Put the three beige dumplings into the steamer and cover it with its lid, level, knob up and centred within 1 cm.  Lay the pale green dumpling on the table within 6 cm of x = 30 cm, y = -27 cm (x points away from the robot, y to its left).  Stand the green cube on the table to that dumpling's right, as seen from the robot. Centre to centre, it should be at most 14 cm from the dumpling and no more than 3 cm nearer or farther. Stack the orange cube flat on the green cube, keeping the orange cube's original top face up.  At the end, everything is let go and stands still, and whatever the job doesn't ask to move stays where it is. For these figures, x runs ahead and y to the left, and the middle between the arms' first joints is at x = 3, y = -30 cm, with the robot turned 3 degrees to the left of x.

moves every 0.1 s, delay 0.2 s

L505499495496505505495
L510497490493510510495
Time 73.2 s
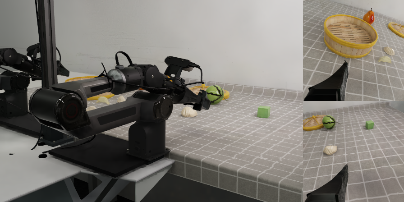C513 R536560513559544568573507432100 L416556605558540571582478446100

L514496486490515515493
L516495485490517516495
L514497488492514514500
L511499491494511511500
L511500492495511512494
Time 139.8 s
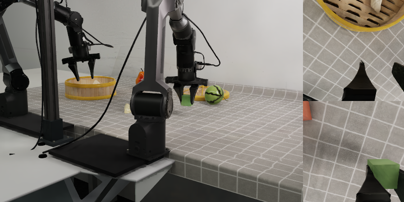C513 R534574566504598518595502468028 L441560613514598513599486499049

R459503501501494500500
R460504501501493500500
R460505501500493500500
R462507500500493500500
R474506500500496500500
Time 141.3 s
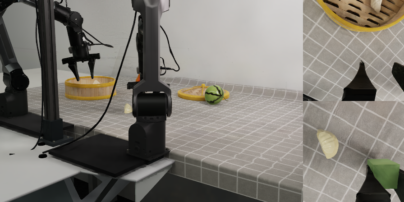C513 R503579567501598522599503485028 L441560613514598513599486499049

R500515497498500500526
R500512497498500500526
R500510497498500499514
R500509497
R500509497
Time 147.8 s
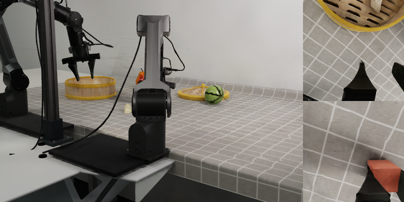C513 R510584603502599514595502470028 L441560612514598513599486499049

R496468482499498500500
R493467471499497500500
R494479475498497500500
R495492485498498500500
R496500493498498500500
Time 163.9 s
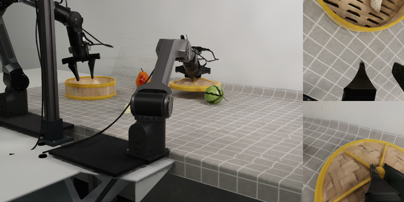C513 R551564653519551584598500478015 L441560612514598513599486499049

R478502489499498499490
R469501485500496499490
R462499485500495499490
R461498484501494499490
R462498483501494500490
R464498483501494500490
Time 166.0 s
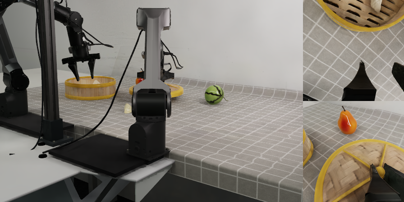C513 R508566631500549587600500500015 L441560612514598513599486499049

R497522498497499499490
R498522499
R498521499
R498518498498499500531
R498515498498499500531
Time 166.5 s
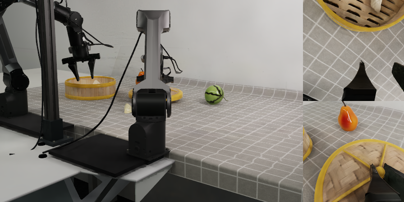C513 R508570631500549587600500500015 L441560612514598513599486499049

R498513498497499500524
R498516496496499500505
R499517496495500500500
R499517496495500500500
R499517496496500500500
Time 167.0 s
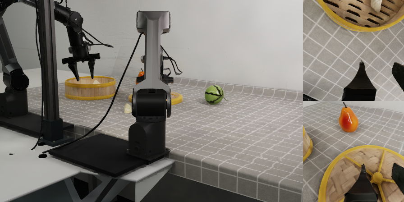C513 R508570632499547588600500501045 L441560612514598513599486499049

R499515496496500500500
R499511497497500500500
R499506498
R499502499
hold
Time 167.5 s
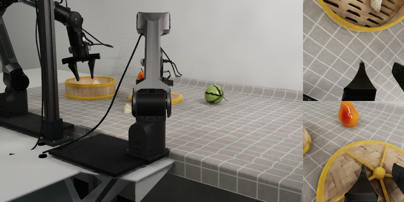C513 R507574631499550587600500501045 L441560612514598513599486499049

hold
hold
hold
R500487494 L507499501501502499500
R501474488 L513499503502505499500
R505467477499501500500 L517499504502507500500
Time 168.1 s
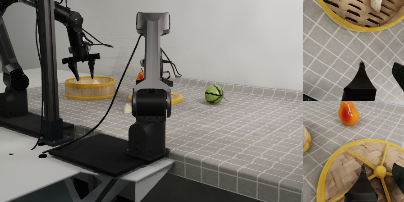C513 R507574630499551586600500501045 L441560612514598513599486499049

R509463471499502500500 L521499505503509500500
R509473477 L517500504502507500500
R513482475499503500500 L518500505503508500500
R517486470498504500500 L521500506503509500500
R521487465498504500500 L525500507504511500495
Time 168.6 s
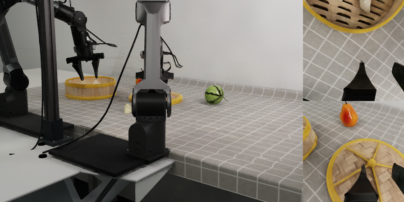C513 R508566621500553585600500500045 L445559613515598513599486492049

R522487464498505500500 L527500507504512499495
R522489464498505500500 L527500507505511499495
R521490463498505500500 L527499507505511499500
R521491463498506500500 L527499507505511499500
R521491463498506501500 L527499508505511499500
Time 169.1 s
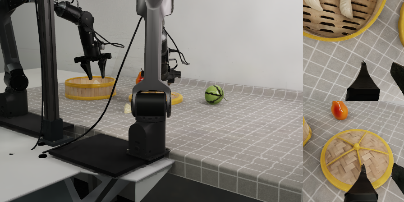C513 R515563607504558581600500495045 L453559614516598514597487480044

R521492464498506500500 L527499507505511499500
R522492463498507501500 L527500507505511499500
R521492463498507501500 L527500507505511499500
R521493463498507500500 L527500507505510499500
R521493463498507500500 L527499507505510499500
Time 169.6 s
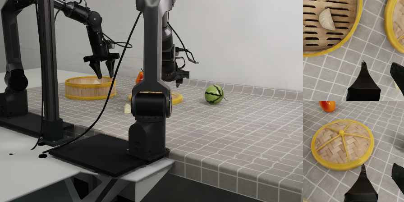C513 R523562591510562578599500487045 L461559616518597516594488467043

R520493463498508501500 L527499506505510500500
R521493462498508501500 L527499506505511500500
R520493462498509501500 L527500506504511500500
R520494462498509501500 L526500506504510500500
R520494462498509501500 L525500505504510500500
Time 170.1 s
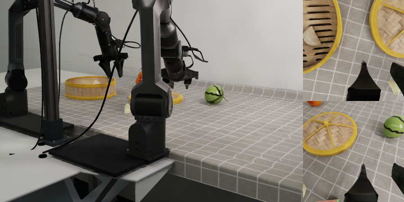C513 R531560576517565574597500477045 L470558618520596518589490456043

R520494462498510501500 L524500504504510500500
R521495462498510501500 L524500504504510501500
R520495462497511501500 L524501504504509501500
R520495462497511501500 L523501504504509501500
R520495461497512501500 L523501504504509501500
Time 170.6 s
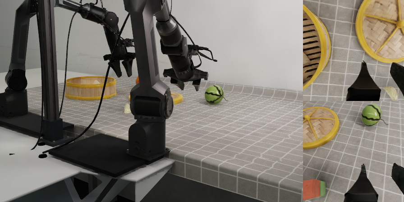C513 R539559560526569568593500464045 L479558620523595519583491445043

R520495461498513501500 L523501504505510501500
R519495461498514502500 L523501503505510501500
R519495461498514502500 L523501503505510501500
R519496461498515502500 L524501503504509501500
R519496461498515502500 L524501504504509502500
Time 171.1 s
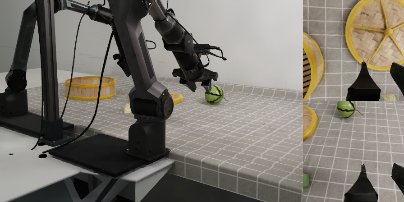C513 R547558544535572560586500449045 L488558622525595521577494436043

R513497474498510501500 L516501502503507501500
R511496476499510501500 L514501502503506501500
R511496477499510501500 L514501502503505501500
R512496476499511501500 L516501502503505501500
R508497483499508501500 L512501500502504501500
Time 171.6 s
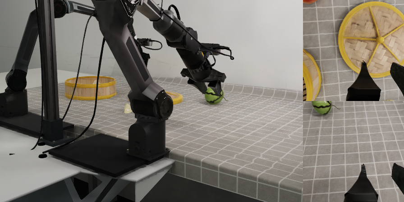C513 R553557532542575551576501435045 L494558624526594522571497430043

R507496485500507500500 L510501500502504501500
R508495486500506500500 L509501500502504501500
R509495486500506499500 L509502500502504501500
R507496488500505499500 L509502500502504501500
R506495491501505499500 L508502500502503501500
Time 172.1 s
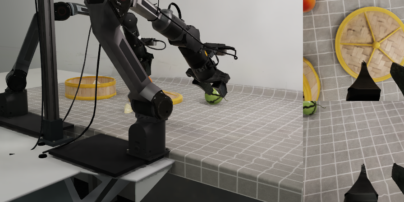C513 R556557525546577545569501428045 L498558624526594522568498427043

R506496491501505500500 L508501500502503500500
R506496490500505500500 L508501500502503500500
R505496491500504500500 L508501500502503500500
R504495494500503499500 L507501499
R503494497 L505501499
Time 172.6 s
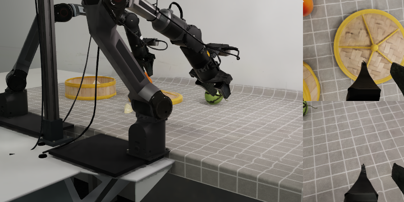C513 R557557521548578542565501424045 L500558625527594523566499425043

R503494499 L504502499
R503494499 L503502499
R503494499 L503502499
R503494500 L503501499
R503495500 L502500500
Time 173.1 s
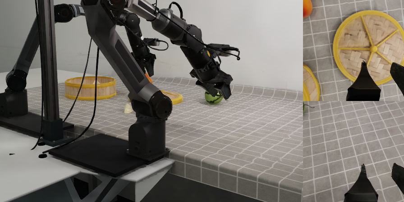C513 R557557520548578541564501423045 L501558625527594523566500425043

R503496500 L502500500
R502497500
R501498500
hold
hold
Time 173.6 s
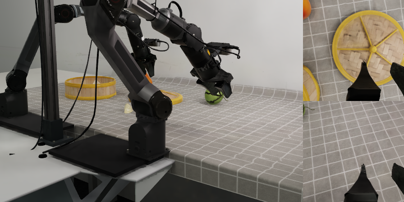C513 R558556520549577541563500423045 L501558625527593523565501424043

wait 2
L507509502
L513519504
L516526506
L516527506
L514522506
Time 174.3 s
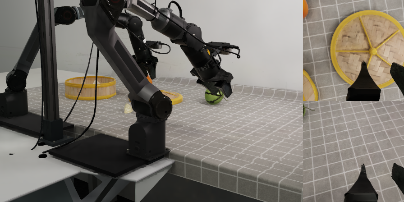C513 R558556520549577541563500423045 L503562625526594523564501424043

L509512504
L507509504
L506508505
L506509505
L505509505
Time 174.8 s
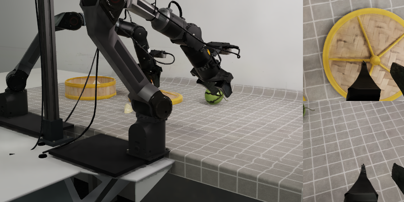C513 R558556520549577541563500423045 L507570627526594523564501423043

L505507505
L504506505
L504506506
L503506505
L502503505
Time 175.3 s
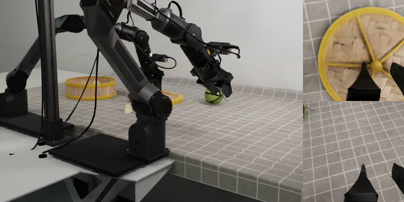C513 R558556520549577541563500423045 L508574627526594523564501423043

L501501505
L500501504
L500501504
L500501504
L500501504
L500501502
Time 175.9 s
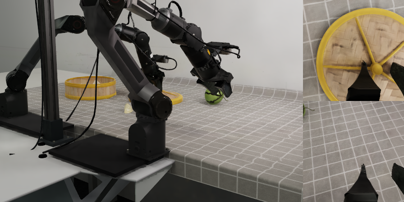C513 R558556520549577541563500423045 L509575627527594523564501423043

hold
hold
hold
L499502501499500500460
L499502501500500500460
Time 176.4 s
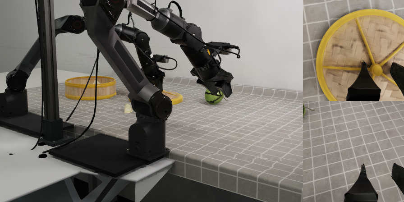C513 R558556520549577541563500423045 L510575628527593523564501423043

L500502499500501501473
L498503498499501502486
L498503498499500501486
L498503498499500501486
L493490496
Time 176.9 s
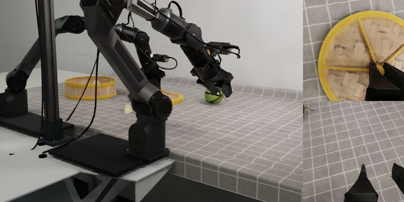C513 R558556520549577541563500423045 L510575629528593524564500423015

L488476494
L479459491499501501490
L473442490
L469434495
L466435500501501497490
L475454502501501497490
L486472501
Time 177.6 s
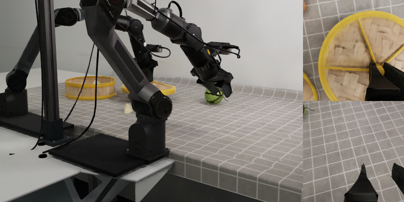C513 R558556520549577541563500423045 L501562626525594522564501423016

L495483499
L499487498
L499486498
L500486499
L500490499
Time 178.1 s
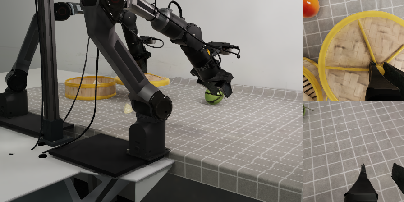C513 R558556520549577541563500423045 L496556627525594522564501423016

L500496500
hold
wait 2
L492493504500499500490
L484486508501498500490
L473486512500497500490
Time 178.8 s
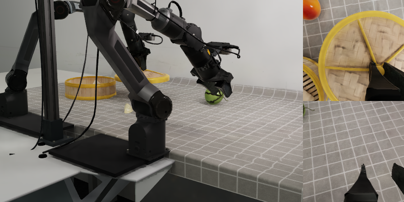C513 R558556520549577541563500423045 L495553627527594522563500423016

L465491517500495501490
L461497519500494501490
L462500519500494501490
L463501519500494500490
L466500520501494499490
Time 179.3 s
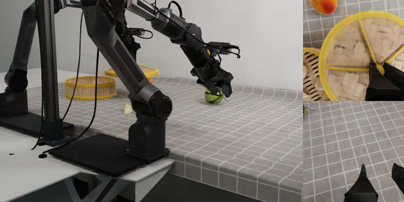C513 R558556520549577541563500423045 L483548631525594524567501426016

L466500520501494498490
L466501520501494498490
L466501521501493499490
L466501521501493499490
L465501521501493499490
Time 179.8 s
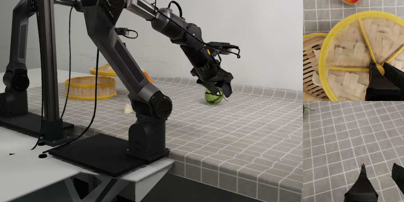C513 R558556520549577541563500423045 L468548639522594525574501432016

L465501520501493499490
L465501520501492499490
L466502520502492499490
L478502514502495499490
L481503513501495499490
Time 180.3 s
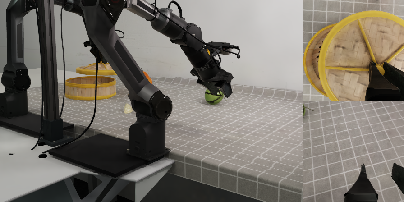C513 R558556520549577541563500423045 L452548646519594528581501441016

L482504513501495499490
L482505512501495498490
L486504511501496499490
L491506509
L494508507
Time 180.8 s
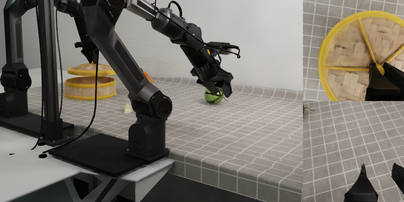C513 R558556520549577541563500423045 L443549650517594529585501447016

L495510506501499499490
L495509506
L496508506
L496508506501498499490
L496508506
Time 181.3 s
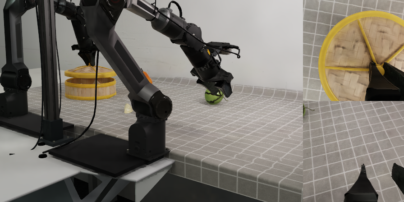C513 R558556520549577541563500423045 L440552652517594529586501448016

L498507505
L500505504
L501503504
L501503504
L501503503
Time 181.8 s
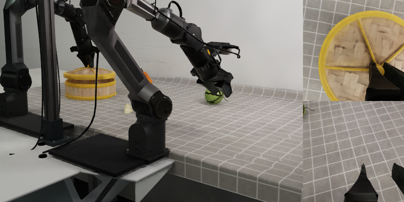C513 R558556520549577541563500423045 L439554653517594530586501449016

L500503503
L500503502
L500503501
L500503500
L500502500
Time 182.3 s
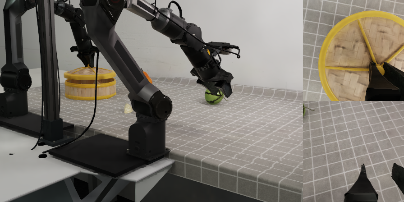C513 R558556520549577541563500423045 L439553653518593531586501450016

hold
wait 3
L497501495505500497490
L494501490509500495490
L494504491511500494490
L497504495511500493490
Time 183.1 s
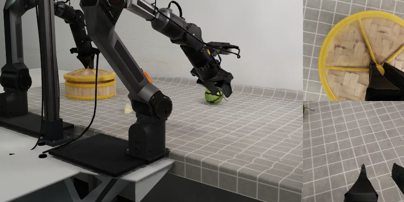C513 R558556520549577541563500423045 L438556652518593532586501450016

L500505500508500495490
L501505502506500497490
L502505502503500498490
L502503502
L502502503
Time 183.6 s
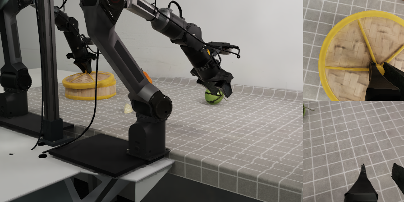C513 R558556520549577541563500423045 L436559651523588541587500450016

L504502505500500500490
L505502507499500501490
L506503508498500502490
L506504507496500502490
L504504506495500503490
